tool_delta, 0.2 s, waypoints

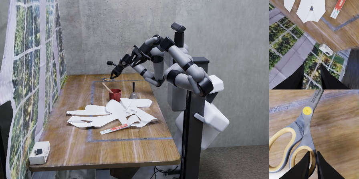R -186 712 2224, -62 78 10, 17 1 99, 11. L -13 409 1526, -65 76 -2, 55 45 -70, 25. Camera 803, 0 34 94, 100 0 0

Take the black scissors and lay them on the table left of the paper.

R517496480505500493489 L506493506498505497501
